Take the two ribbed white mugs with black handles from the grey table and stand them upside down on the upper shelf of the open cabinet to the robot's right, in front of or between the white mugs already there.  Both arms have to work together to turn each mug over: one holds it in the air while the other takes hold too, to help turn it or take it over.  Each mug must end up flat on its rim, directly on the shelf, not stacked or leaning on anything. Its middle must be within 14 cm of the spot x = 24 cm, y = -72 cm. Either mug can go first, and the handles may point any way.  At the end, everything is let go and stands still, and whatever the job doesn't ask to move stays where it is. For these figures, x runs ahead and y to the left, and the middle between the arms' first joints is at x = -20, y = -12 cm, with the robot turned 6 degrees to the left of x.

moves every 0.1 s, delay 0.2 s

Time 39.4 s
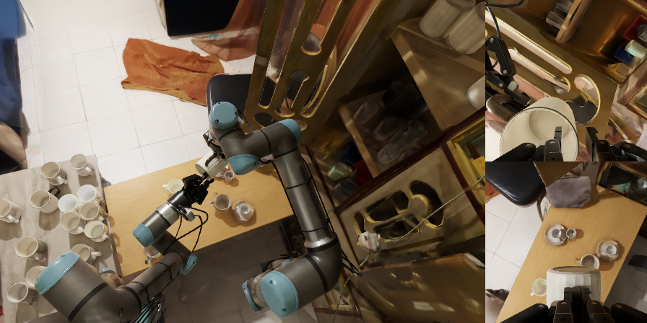C566 R514763367501600508573505432013 L508782353568500573539585464029

R516470499501500500490 L436504473501498504500
R522460499503499500490 L418506487502495511500
R526452499505498500490 L404508499502492517500
R532441499509497500490 L395510510503489528500
R537433499512496500490 L389512517503486536500
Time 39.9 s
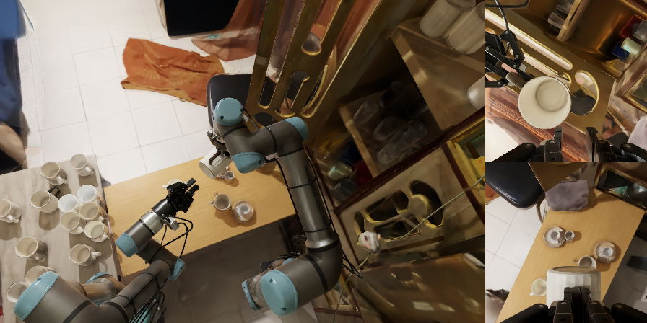C566 R519754367501600510573506432013 L488783347566504575534588466029

R543423499517495498490 L387512520501485545500
R547416499522493497490 L385513520499485551500
R551410499527492495490 L385513519496487554500
R553405499531492493490 L384514517493490556500
R554402499533492490490 L384515515489493555500
